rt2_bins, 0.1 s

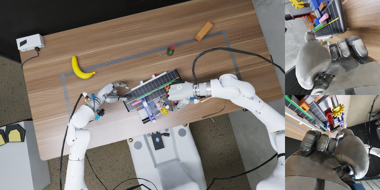R 408 -23 238, -33 37 -87, -75 -66 0, 13, tips -58 -153 227, -57 -173 227, -28 -145 132, -7 -147 129, 13 -153 122. L 530 137 158, -43 -75 -50, 79 -4 -62, 61, tips -73 133 219, -76 208 220, -33 152 123, -12 154 120, 8 159 113. Camera 404 98 1133, 10 -3 -99, -28 -96 0

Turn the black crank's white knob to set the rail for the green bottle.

0 128 131 128 128 128 128 255 128 128 128 128 128 128 128 128 128 128 128 128 128 128 128 128 128 128 128 128 128 89 128 128 128 128 128 128 128 128 128 128 128 128 128 128 128
